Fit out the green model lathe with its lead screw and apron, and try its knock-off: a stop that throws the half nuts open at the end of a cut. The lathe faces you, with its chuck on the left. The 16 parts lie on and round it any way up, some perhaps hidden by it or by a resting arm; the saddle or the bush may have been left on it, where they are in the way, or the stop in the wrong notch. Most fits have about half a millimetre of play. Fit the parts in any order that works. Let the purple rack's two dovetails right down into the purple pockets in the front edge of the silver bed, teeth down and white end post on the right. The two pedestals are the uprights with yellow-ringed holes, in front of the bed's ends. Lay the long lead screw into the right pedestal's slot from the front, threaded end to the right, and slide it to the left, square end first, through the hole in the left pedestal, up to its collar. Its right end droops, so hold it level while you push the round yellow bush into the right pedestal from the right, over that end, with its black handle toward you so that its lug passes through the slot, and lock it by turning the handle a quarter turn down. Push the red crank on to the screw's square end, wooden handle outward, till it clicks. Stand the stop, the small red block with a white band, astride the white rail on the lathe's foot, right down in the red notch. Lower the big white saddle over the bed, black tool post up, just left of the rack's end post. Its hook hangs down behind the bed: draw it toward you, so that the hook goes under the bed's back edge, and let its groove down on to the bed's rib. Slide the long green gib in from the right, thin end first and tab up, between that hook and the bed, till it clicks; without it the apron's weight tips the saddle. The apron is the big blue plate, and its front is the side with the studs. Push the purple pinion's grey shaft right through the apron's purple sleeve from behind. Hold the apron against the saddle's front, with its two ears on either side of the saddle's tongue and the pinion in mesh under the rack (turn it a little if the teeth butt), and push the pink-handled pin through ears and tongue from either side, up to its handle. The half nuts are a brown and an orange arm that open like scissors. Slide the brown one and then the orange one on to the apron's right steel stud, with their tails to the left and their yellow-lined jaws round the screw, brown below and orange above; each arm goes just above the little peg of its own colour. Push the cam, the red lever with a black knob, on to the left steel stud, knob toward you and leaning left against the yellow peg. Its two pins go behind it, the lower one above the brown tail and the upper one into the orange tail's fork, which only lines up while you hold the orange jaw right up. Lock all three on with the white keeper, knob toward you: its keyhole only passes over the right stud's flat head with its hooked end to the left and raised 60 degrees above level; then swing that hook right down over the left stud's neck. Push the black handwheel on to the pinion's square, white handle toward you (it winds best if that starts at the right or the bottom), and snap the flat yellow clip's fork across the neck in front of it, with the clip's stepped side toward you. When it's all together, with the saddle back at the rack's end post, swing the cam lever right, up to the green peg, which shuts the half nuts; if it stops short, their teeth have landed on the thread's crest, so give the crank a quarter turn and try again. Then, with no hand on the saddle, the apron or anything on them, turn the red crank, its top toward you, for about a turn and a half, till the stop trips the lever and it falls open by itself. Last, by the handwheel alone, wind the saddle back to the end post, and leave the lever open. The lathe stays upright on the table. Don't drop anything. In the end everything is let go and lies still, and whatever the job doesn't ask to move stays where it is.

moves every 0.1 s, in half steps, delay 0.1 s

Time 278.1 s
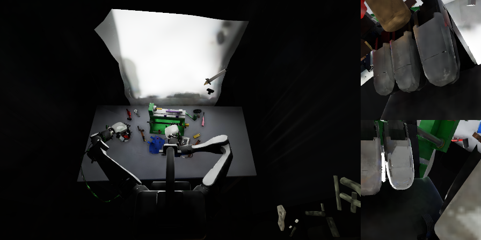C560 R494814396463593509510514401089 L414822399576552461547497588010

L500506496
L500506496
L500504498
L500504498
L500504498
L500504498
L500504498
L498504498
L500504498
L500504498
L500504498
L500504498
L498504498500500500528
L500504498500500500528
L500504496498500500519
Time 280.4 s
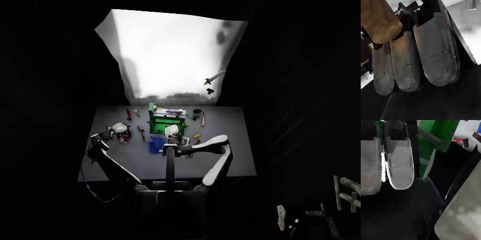C560 R494814396463593509510514401089 L414823398576552461547498588028

L500496504
L500496502
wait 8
L496486502
L492474501
L481450509
L473430516
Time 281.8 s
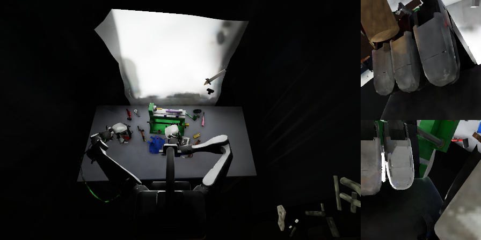C560 R494814396463593509510514401089 L414820397576551460547499588028

L461438517
L457458513
L461476507
L468486503
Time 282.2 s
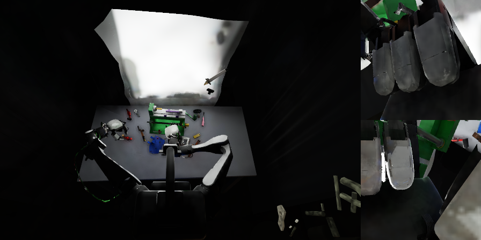C560 R494814396463593509510514401089 L407812399576552460547499588028

L476488504
L480490504
L484490505
L484490505
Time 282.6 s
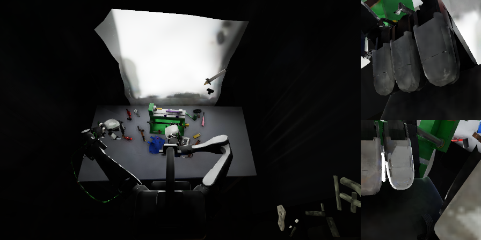C560 R494814396463593509510514401089 L403810399576552460547499588028

L484490505
L484490505
L490492505
L494494506
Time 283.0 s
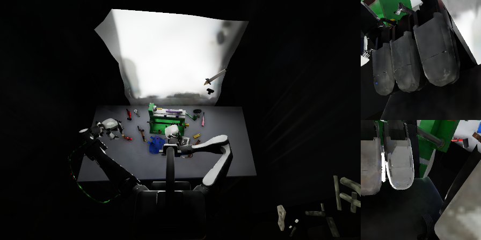C560 R494814396463593509510514401089 L400809399576552460547499588028

L498496504
L498496502
L500496502
L500496504
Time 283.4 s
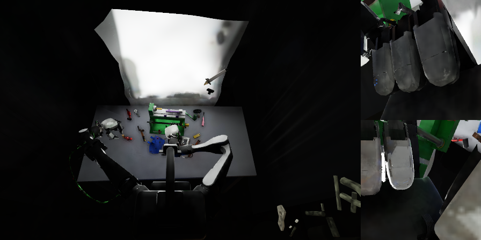C560 R494814396463593509510514401089 L400809399576552460547499588028

L500496504
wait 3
L492490527497496508500
L484482555497492516500
L478474579500488520500
L465456592508480523500
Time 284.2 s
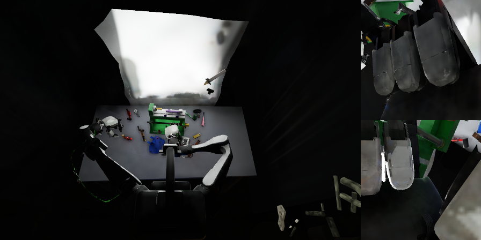C560 R494814396463593509510514401089 L398807406573556460544506589028

L456442599512476523500
L451430592515472519505
L447422590523470520505
L444418576523470518505
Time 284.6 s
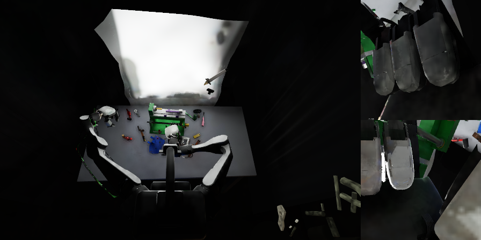C560 R494814396463593509510514401089 L390797423568570477528504596028

L441414566523470516505
L444416552525472516505
L445416540527474516505
L461426517525478520506
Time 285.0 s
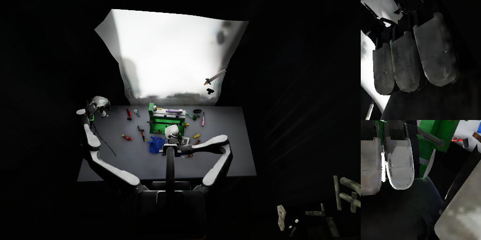C560 R494814396463593509510514401089 L378782434560580501510492599029

L474434502524480524505
L510458475516488527506
L542478455508494529506
L561502445500502528506
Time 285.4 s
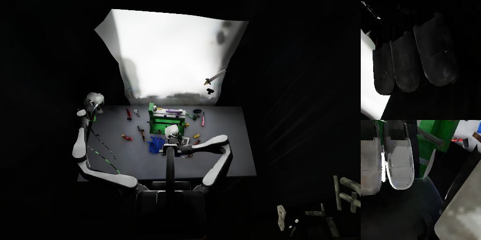C560 R494814396463593509510514401089 L376773431540590516502482598031

L570514445496506526505
L556518454492504521505
L552524456490504523505
L548530454490504527500
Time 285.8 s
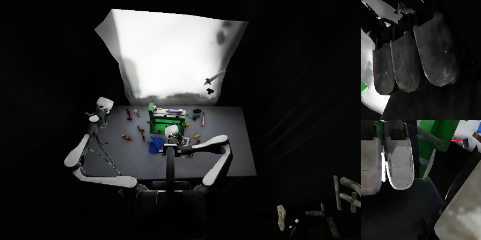C560 R494814396463593509510514401089 L387777423524596512509486599033

L548530456488502521500
L551536458488504519500
L550542456490504521500
L543540459490506523500
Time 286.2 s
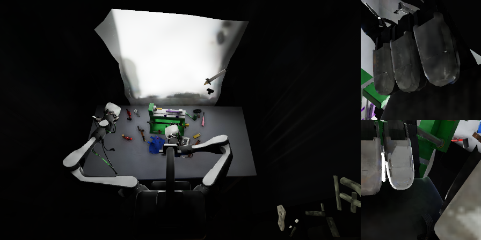C560 R494814396463593509510514401089 L394783415509599505511494599033

L543548461490506521500
L543556461494504522500
L541558461494506524500
L543564465494508520500
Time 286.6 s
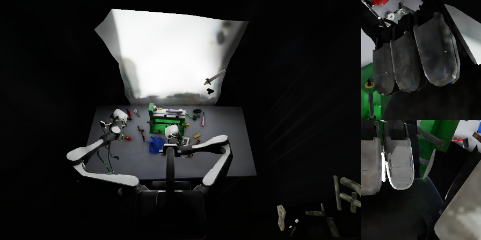C560 R494814396463593509510514401089 L401792408493600501515500599033

L541568469499508514500
L534564473499508512500
L526546480499506510500
L521538486502504504500
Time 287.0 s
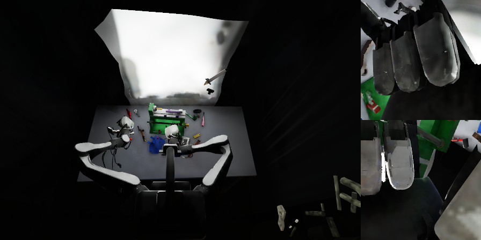C560 R494814396463593509510514401089 L407803403485599501519502598033

L517536489502504500500
L513534489502504502500
L513528491
L509520493502504502500
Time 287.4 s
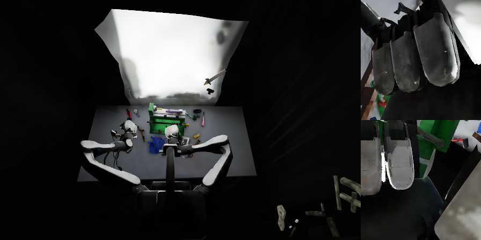C560 R494814396463593509510514401089 L410809401485599502521501598033

L506516496
L504516496
L504514496
L504514496502502500500
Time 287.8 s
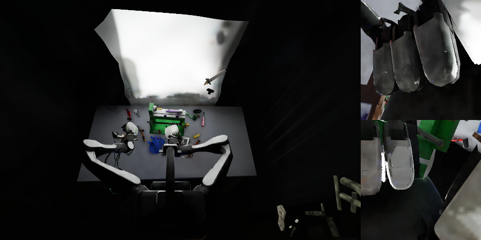C560 R494814396463593509510514401089 L411812400484599503522501597033

L504512498
L502508498
hold
hold
